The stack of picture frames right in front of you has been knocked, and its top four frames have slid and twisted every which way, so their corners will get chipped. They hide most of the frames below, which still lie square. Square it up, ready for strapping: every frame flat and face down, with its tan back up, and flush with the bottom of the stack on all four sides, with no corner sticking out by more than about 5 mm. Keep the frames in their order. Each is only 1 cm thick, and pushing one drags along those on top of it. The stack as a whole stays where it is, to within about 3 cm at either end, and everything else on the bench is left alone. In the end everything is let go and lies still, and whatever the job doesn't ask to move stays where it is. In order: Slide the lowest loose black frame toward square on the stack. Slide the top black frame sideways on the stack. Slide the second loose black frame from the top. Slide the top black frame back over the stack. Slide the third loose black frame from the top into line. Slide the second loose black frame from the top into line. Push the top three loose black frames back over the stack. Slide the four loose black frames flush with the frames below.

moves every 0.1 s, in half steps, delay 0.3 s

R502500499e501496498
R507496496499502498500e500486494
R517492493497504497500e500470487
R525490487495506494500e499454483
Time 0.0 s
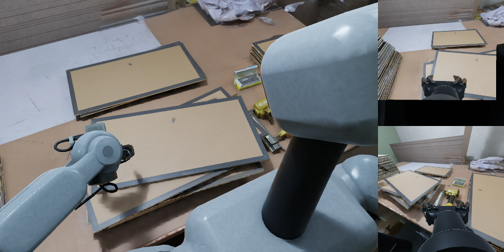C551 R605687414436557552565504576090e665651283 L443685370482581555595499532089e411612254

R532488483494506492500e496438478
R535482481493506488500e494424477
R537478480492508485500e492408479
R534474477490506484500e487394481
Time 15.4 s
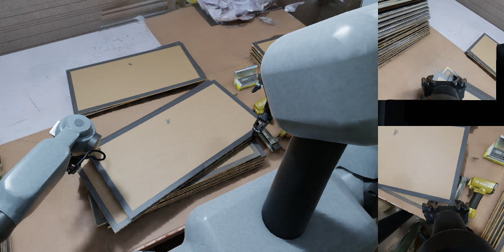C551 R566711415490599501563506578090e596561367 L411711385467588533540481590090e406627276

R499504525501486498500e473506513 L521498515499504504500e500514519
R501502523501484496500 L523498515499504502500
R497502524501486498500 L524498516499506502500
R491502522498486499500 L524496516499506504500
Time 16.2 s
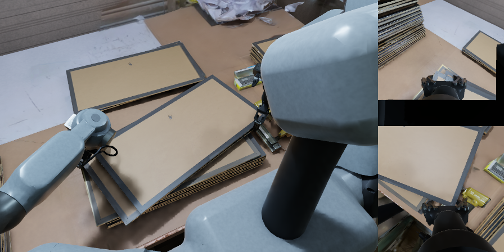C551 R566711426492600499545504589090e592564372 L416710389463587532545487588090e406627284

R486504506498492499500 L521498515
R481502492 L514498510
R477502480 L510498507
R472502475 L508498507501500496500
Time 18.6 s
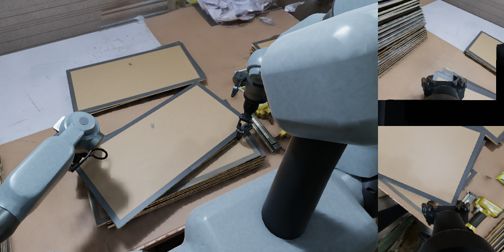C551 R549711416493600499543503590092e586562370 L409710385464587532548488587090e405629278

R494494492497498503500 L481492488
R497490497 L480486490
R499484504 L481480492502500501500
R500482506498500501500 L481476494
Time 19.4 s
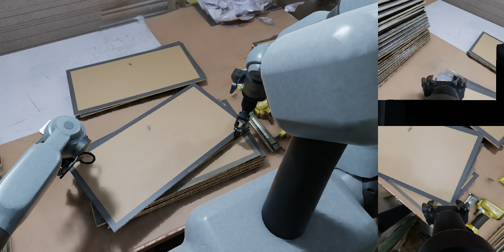C551 R546708414490599497543507590090e588562369 L403707379465588533549488586090e405629270

R504478507e493490483 L494476494
R504478507e489490482 L495476494
R506478508 L497476495
R506478506500498500500 L497476495
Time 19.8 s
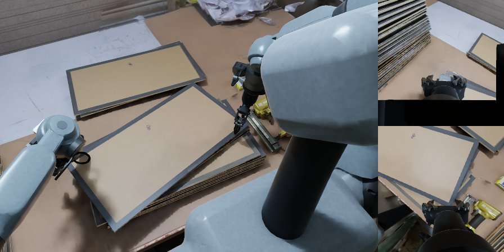C551 R546703416488599496541509591090e590561367 L402704377466588533551488585090e406629267

R507488504 L498482499
R506498502e493498496 L497488503
R507504498e489498497 L497492503
R507504498 L497492503
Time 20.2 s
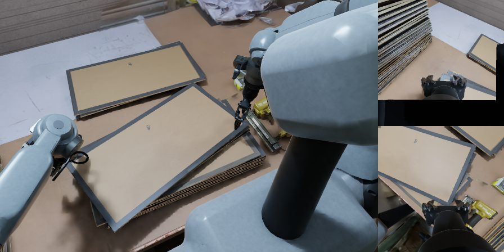C551 R545698418487599496541509591090e589559364 L402701376466588533551488585090e406629265

R505504497 L497492503
R505504497 L497494503
R505502497 L498496501
R505502497
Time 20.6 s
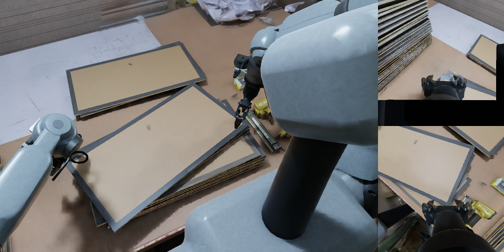C551 R545698418486599496541509591090e589559364 L402700376466588534551487585090e406629264

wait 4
R495500503502498501500e498500501
R483500514504490501500e496504507
R465498527507480504500e495510517
R444496539508472507500e492516527
R428496545510464509500e491520535
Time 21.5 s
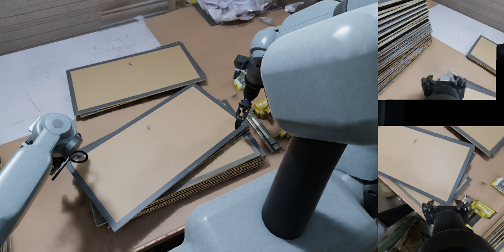C551 R546698418487599496539508592090e588559364 L401700376465587534550487585090e406628264

R413496551513456512500e490526541
R403494552512452514500e490530545
R397492550512446514500e489536549
R394490547515442513500e488542553
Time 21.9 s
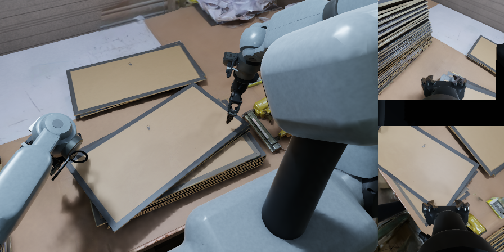C551 R532697428482598501512501599090e586563371 L401700376465587534550487585090e406628264

R397490544515442511500e488546553
R401490543514440510500e488550555
R413492545514440508500e489556555
R429494549515444507500e490558553
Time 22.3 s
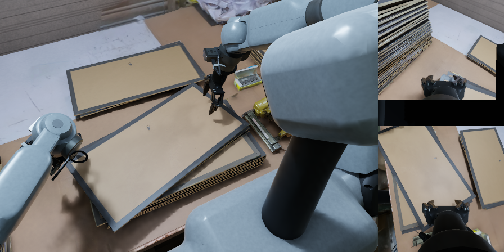C551 R511695437474597502469490595090e583571380 L401700376465587534550487585090e406628264

R443498550516448503500e493560550
R462500557517452499500e494562546
R477504562515456498500e495562544
R495508570514462494500e494562540
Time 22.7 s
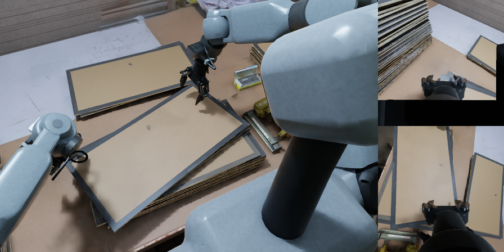C551 R497694446472596501432479571090e581581390 L401700376465587534550487585090e406628264

R511512572516468490500e495562536
R520512573514472490500e499558531
R531512570512478489500e500554527
R538514568512484489500e502548521
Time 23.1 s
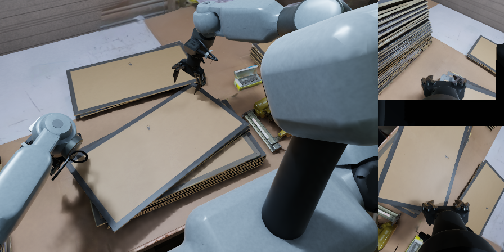C551 R496695459477597505413477543090e580593398 L401700376465587534550487585090e406628264

R539514558509488490500e503540518
R538512547507490492500e502534513
R531510537504494493500e501526511
R518506522e500516506
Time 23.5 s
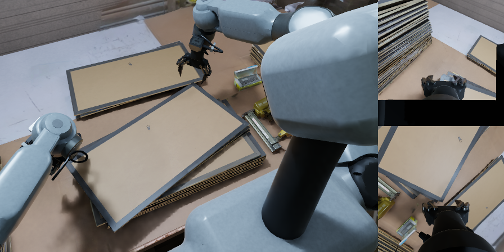C551 R502697471485598511406482529090e579601402 L401700376465587534550487585090e406628264

R506502508e499508502
R503498503
R503498503
R503498503
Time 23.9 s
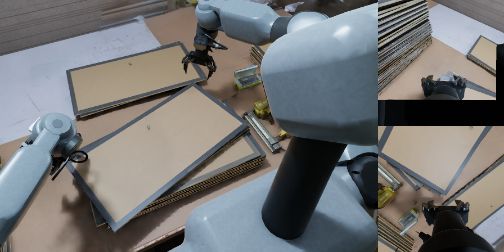C551 R507699477489599513404486525090e579606404 L401700376465587534550487585090e406628264

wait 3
L518498476495512496500
L537496453490524493500
L532496464494518494500
L534496464493518496500
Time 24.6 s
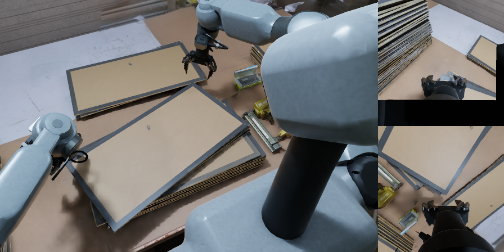C551 R507699477488599513404485525090e580606404 L402700375466588534552487585090e406629263

L544496451489524495500
L534494464493516496500
L534496464492516493500
L542496450488524492500
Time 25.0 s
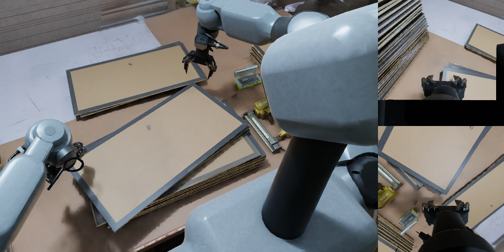C551 R507699477488599513404485525090e580606404 L410699364476592531565491575090e407630255

L529496465493518496500
L533496466493518496500e508494475
L544498451490524493500e512480466
L531500461493516496500
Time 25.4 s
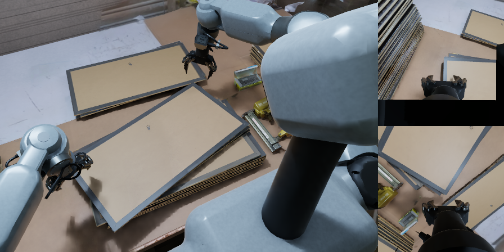C551 R507699477488599513404485525090e580606404 L415698357483594528573493568090e409631250

L543506488493518496500
L524502470492514493500e553284512
L518498441487518494500e611202527
L496496430489510497500e619242522
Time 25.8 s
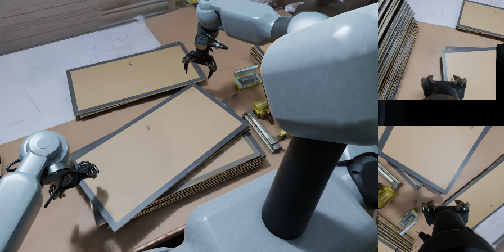C551 R507699477488599513404485525090e580606404 L423698351489596526581493559090e412623246

L496494409484510497500e645266538
L514498412484516497500e636328554
L520504441488514498500
L528508448489514495500
